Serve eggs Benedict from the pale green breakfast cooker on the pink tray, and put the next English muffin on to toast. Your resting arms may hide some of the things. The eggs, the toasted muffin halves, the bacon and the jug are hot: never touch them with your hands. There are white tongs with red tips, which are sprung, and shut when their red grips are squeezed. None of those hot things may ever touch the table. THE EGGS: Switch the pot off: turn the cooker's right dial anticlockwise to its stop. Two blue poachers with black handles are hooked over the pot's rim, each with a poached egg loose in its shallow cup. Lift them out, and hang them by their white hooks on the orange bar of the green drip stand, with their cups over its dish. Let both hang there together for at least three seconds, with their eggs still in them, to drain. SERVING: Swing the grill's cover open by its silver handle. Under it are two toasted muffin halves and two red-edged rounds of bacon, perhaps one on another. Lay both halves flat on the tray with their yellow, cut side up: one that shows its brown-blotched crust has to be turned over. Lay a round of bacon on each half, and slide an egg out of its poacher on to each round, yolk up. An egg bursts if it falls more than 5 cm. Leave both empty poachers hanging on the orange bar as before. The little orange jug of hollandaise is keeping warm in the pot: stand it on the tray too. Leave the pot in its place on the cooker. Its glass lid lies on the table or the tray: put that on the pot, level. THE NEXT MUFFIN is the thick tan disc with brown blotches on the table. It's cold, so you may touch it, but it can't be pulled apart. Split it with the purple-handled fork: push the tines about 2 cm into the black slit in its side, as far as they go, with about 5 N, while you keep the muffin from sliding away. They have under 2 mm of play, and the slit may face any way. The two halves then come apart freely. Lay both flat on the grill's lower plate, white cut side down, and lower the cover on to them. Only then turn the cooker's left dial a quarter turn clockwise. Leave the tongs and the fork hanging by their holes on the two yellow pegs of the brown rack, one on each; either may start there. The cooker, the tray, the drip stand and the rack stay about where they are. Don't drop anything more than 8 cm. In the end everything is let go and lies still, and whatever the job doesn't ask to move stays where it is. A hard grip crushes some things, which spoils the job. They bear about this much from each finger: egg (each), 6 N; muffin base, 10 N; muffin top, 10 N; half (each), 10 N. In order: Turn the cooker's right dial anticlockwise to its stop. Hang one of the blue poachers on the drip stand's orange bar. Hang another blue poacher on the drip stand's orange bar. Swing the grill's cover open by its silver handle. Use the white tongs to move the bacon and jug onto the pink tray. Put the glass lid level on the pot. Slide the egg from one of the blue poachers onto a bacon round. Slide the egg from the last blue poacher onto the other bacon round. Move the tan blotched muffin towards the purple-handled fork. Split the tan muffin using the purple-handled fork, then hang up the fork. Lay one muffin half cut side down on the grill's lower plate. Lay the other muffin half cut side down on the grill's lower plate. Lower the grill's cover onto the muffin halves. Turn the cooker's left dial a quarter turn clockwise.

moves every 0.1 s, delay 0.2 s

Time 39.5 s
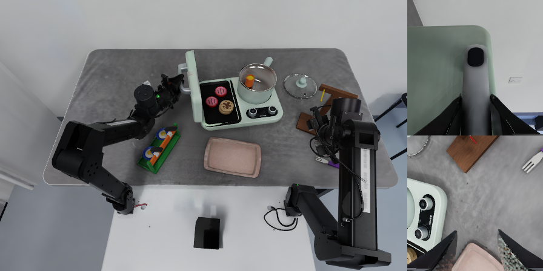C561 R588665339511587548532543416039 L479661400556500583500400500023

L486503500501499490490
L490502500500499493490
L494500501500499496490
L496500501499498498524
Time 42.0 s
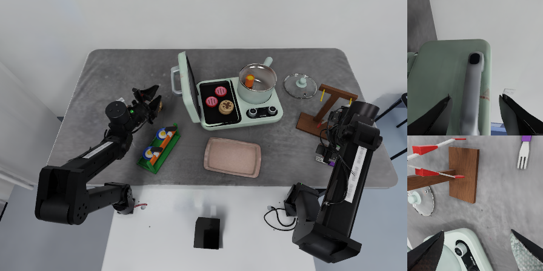C561 R601669343519583552464555425064 L458662384549508587496401511045

R514506511509528517500 L477508475483495513500
R514505512509528517500 L476507472482494514500
R513505513510527517500 L473506470482494514500
R514506513511527517500 L469506466480493516500
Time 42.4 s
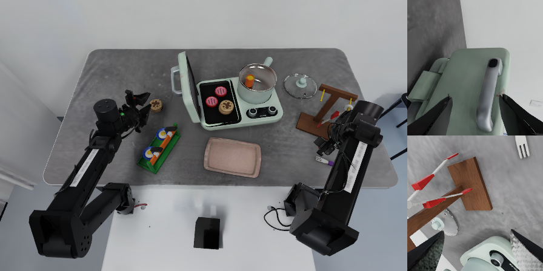C561 R607671347523582553428551453064 L449663375540533585510406532045

R514506513512527518500 L467506463479493517500
R516507515512527518500 L464506458477492519500
R517508516513526518500 L462506455475492520500
R519509517513526518500 L461506453474492521500
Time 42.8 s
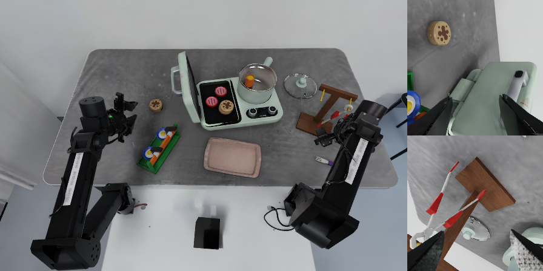C561 R613673352526579556409539488064 L437663363524559577523420555045

R520510518513525518500 L460506452474492520500
R519512521513525518500 L465505457477493518500
R517513522512524518500 L470503463480495516500
R514512521510521516500 L482502477488497510500
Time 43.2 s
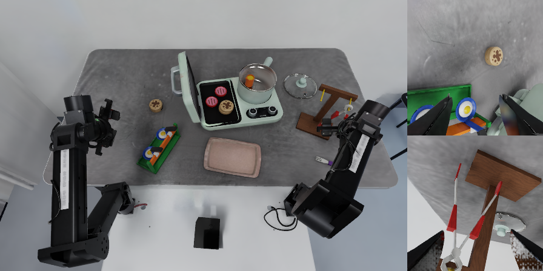C561 R621677358529575559405520523064 L423664348500582558532445578045

R511511520508518514500 L492501488494499505500
R505508512504511509500 L497500495
R501504505502505505500 L497499497
L497499497
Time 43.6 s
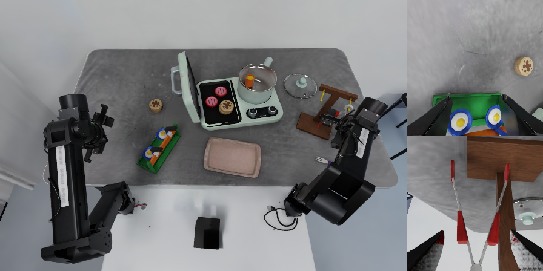C561 R626681365531574559410502544064 L419665343493587549534456583045

L498499498
R498502500 L498499498
R498502500
R498501500
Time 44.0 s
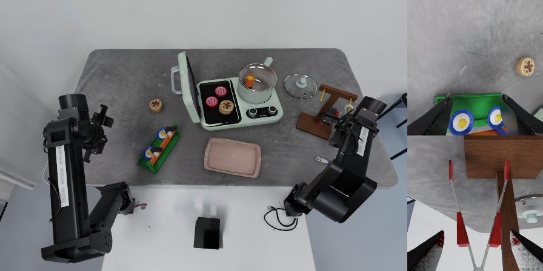C561 R626681365532574559411501546064 L419665343492587549534457583045

hold
hold
hold
hold
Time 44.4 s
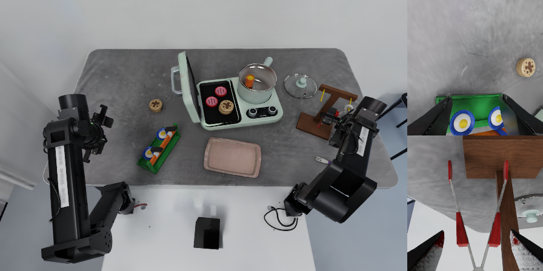C561 R626681365531574560411501546064 L419665342491587548534457584045

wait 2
R503505505
R505511510500501500500
R506512513
R506511512501502500500
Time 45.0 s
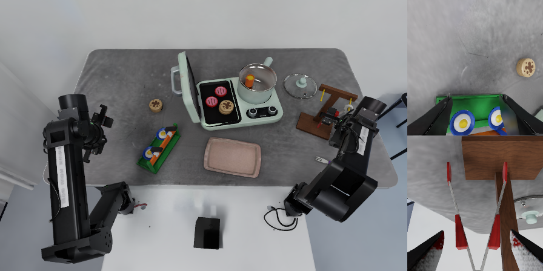C561 R626683366530575559411500546064 L419665342491587549534457584045

R505509510
R505508508
R503504505
R502501502
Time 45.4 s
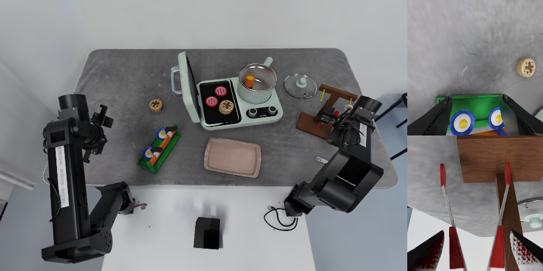C561 R628687370530575559412499547064 L419665342491587548534457584045

R501500501500500499480
R501500500500500499480
R501500500500500499488
hold
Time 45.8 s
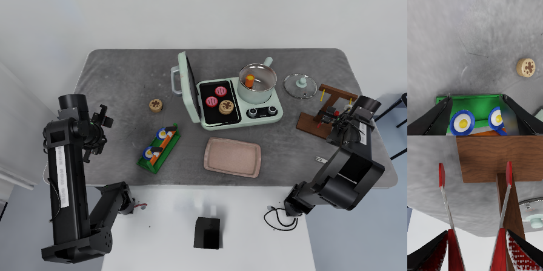C561 R628687370530575559412499547052 L419665342491587549534457584045

hold
hold
R498498496
R496497492
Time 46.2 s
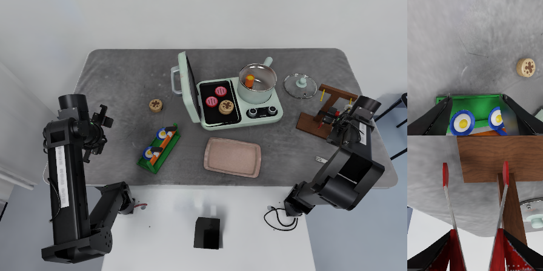C561 R629688370531574559412499547047 L419665342491587549534457584045

R493498485
R491501481
R490502478
R490501478
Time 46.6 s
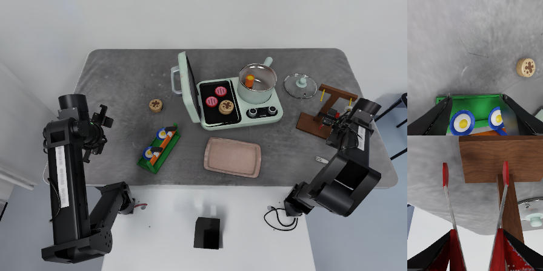C561 R627686367532574560412499548047 L419665342491587549534457584045

R491485486501499499500
R493468493503498497500
R494450498505498495500
R493441498505497494500
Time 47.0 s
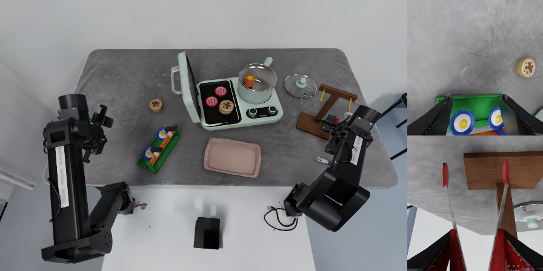C561 R624683360533573560412500548047 L419665342491587549534457584045

R492438499505497494500
R491438500504496494500
R489438504504495493500
R488438507504495492500
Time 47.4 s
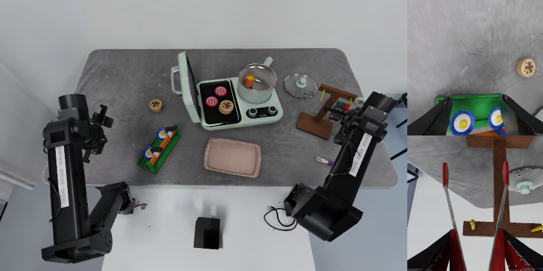C561 R621656361537563568411505544047 L419665342491587549534457584045

R486443515504493492500
R483447521503492491500
R477460532503490491500
R474470540503490490500
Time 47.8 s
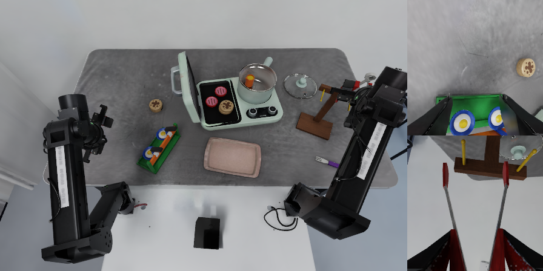C561 R616633368537554576408512536047 L419665342491587549534457584045

R469487546503491491500
R465496548505492491500
R460505544507494492500
R457510541509495494500
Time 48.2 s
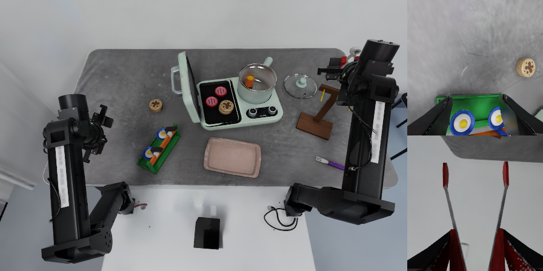C561 R605627382532549581405521525047 L419665342491587549534457584045

R453515533511496496500
R450517526514497497500
R448518515516496499500
R447518509518496500500
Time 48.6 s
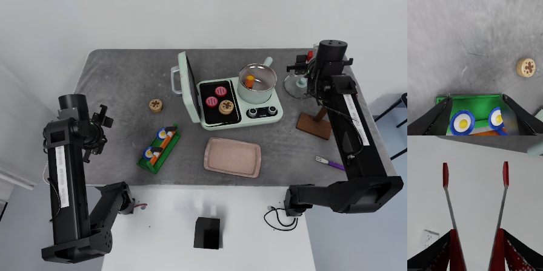C561 R587635397527540588405527517047 L419665342491587549534457584045

R446517499519494502500
R446516492519493504500
R447515483519491505500
R448514478519490506500
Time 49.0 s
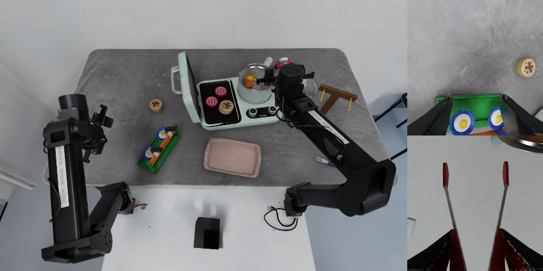C561 R565646399519523595404525513047 L419665342491587549534457584045

R450516475517491507500
R452516473515491508500
R455521474512495509500
R457525476510499510500
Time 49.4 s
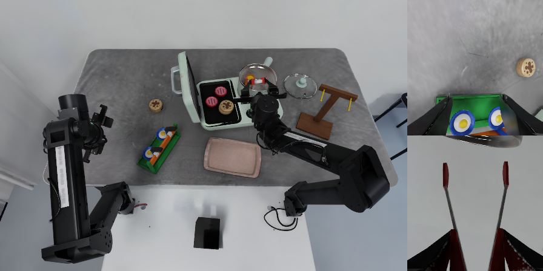C561 R542657389503503600401517502047 L419665342491587549534457584045

R462531481506506511500
R467534486502510512500
R476532494499513511500
R482529499497514509500
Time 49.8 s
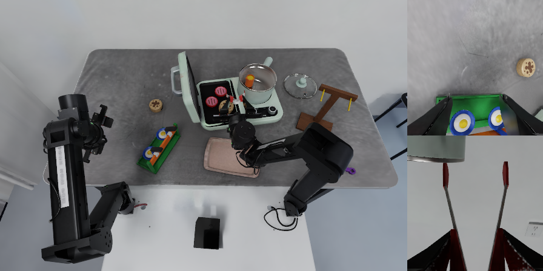C561 R527669383504497600400509504047 L419665342491587549534457584045

R492517501498510506500
R499507500499504503500
R502501500
hold
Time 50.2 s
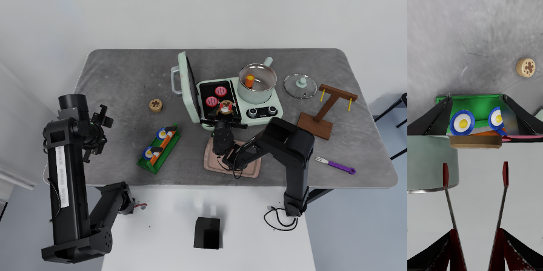C561 R520678382518500598402501518047 L419665342491587549534457584045

hold
hold
R500508500
R500515500
R500517500
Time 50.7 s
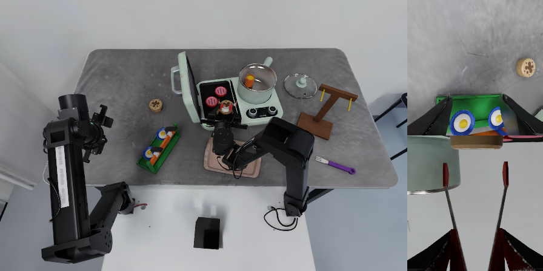C561 R520679382518500598402500518047 L419665342491587549534457584045

R500515500500500502500
R500508500
R500503500
R501500500500500501487
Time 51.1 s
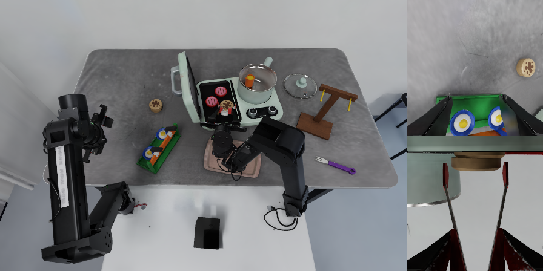C561 R520685382518501598402500518047 L419665342491587549534457584045

R500500500500500500487
R500500500500500500492
R500500500500500500492
R500500500500500500492
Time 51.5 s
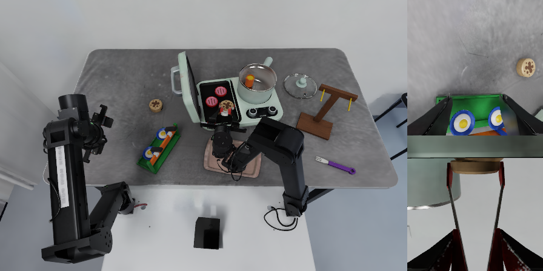C561 R520685382518501598402499518042 L419665342491587549534457584045

R500494500
R500487500
R500483500
R500483500
R500490500
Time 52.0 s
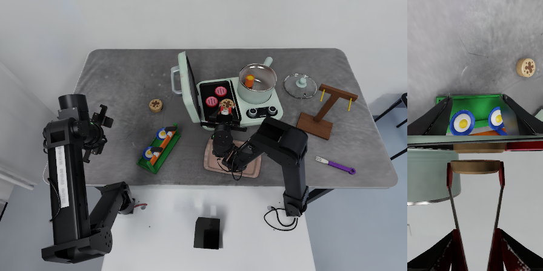C561 R521682382518501598402499518042 L419665342491587549534457584045

R499496500
hold
hold
hold
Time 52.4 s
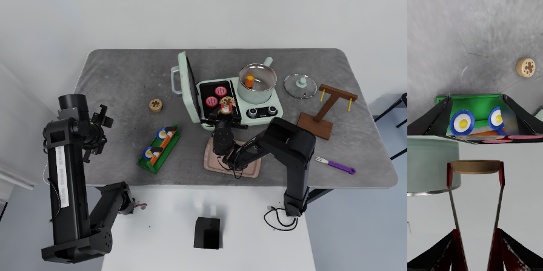C561 R521678382518501598402499518042 L419665342491587549534457584045

R498493492497496492490
R498488484494493484490
R497486477491490477490
R495490474489487472490
R494495472489484470490
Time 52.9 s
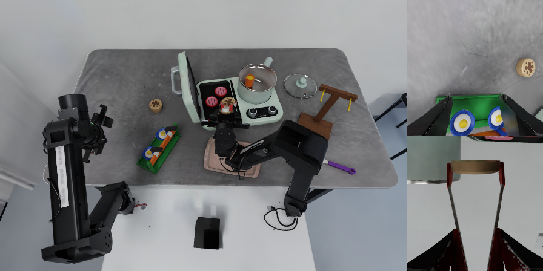C561 R520674377512505599402513511042 L419665342491587549534457584045

R494499472489483469490
R494504473489482469490
R495507473488482470490
R496510474488482470490
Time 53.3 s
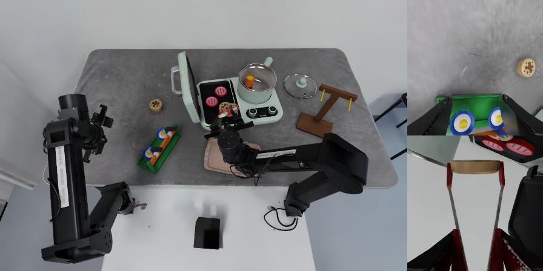C561 R518671367497515599410542491042 L419665342491587549534457584045

R497511475488482470490
R499515477487482470490
R501516477487483470490
R504518478486484470490
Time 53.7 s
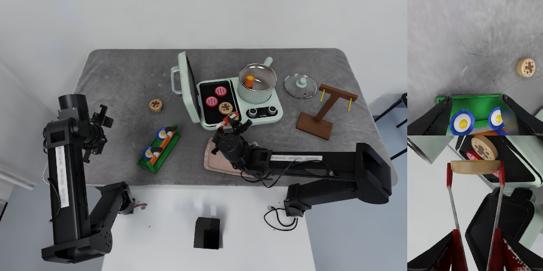C561 R517673358483534593433566464042 L419665342491587549534457584045

R506519479486484470490
R508520480485486470490
R509520480485487469490
R511520481484488469490
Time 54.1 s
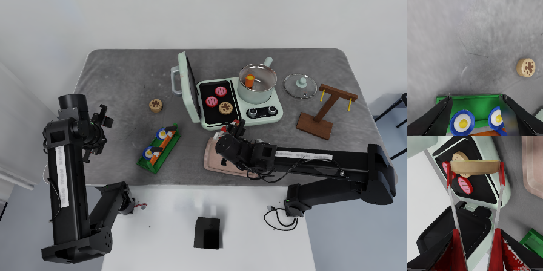C561 R517678351481556581467574441042 L419665342491587549534457584045

R513520481484489469490
R514520481484490469490
R515518482485491468490
R516517482485492468490
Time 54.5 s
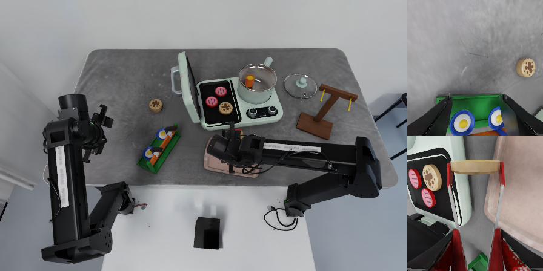C561 R519686344495576565502565424042 L419665342491587549534457584045

R516517483485493468490
R515518483484493468490
R512518483484493468490
R509518485483493470490
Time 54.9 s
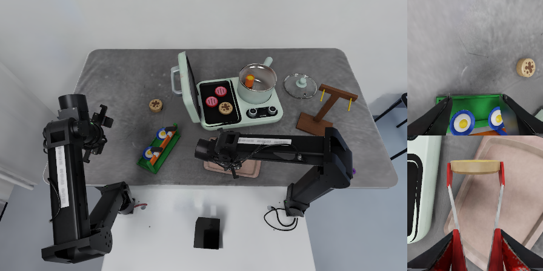C561 R522694337524585547532539414042 L419665342491587549534457584045

R507519486483493472490
R506520490486495479490
R505520492489496484490
R504516495494498491506
